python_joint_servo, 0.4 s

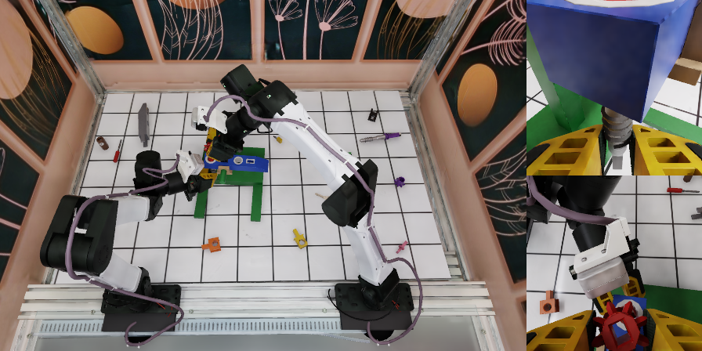R joints 44 127 139 -71 -34 -41, 313 115 262, -7 69 -72, 100 7 -4, 32. L joints -8 88 27 35 52 21, 318 127 127, 43 -86 -27, -89 -45 1, 15. Camera -167 -5 967, 49 -1 -87, -1 -100 1
right.servo_j([0.766, 2.221, 2.420, -1.239, -0.585, -0.714])
right.gripper.move(0.032)
left.servo_j([-0.139, 1.544, 0.469, 0.609, 0.912, 0.371])
left.gripper.move(0.015)

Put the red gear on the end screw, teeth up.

right.servo_j([0.764, 2.226, 2.424, -1.188, -0.577, -0.713])
right.gripper.move(0.000)
left.servo_j([-0.147, 1.529, 0.458, 0.609, 0.894, 0.364])
left.gripper.move(0.000)
